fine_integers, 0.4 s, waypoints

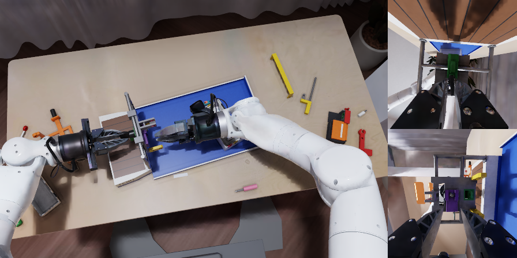R 440 67 142, -4 100 -1, 0 -1 -100, 38. L 461 174 144, 14 -97 -21, 98 16 -8, 9. Camera 172 15 999, 31 -4 -95, -14 -99 0
44042,6666,14224,-15806,-333,374,3765,46094,17398,14410,11903,15048,-10586,875

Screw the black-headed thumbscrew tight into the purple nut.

44070,6658,14245,-15795,-398,415,3697,46274,17604,14361,13585,13865,-7767,0
